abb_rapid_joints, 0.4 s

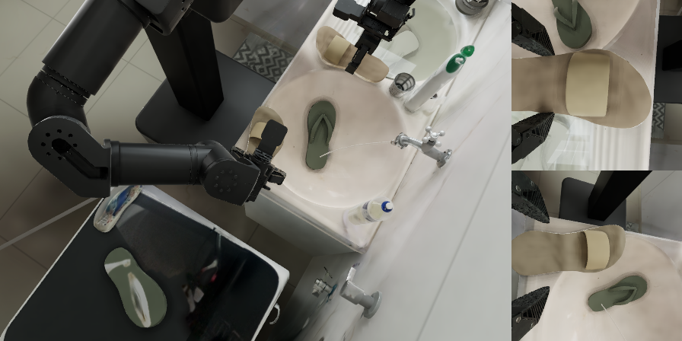R joints 9 -78 21 -121 -10 19 60, 248 -281 81, -15 41 -90, 99 9 -13, 94. L joints -48 47 -73 -98 -37 -37 -79, 326 172 31, -10 3 -99, -5 100 3, 79. Camera 377 -528 996, -13 23 -96, 85 52 1
T_ROB_R: MoveAbsJ [8.8,-78.1,21.4,-121.1,-9.7,19.0,60.0], vmax, fine, tool0;
T_ROB_R: g_MoveTo 94.4;
T_ROB_L: MoveAbsJ [-48.1,47.1,-73.2,-97.9,-37.0,-36.6,-78.7], vmax, fine, tool0;
T_ROB_L: g_MoveTo 78.7;

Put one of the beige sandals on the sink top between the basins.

T_ROB_R: MoveAbsJ [8.9,-77.0,22.1,-120.5,-8.4,18.7,59.9], vmax, fine, tool0;
T_ROB_R: g_MoveTo 94.6;
T_ROB_L: MoveAbsJ [-47.9,46.4,-73.6,-96.2,-37.5,-37.2,-78.0], vmax, fine, tool0;
T_ROB_L: g_MoveTo 65.0;
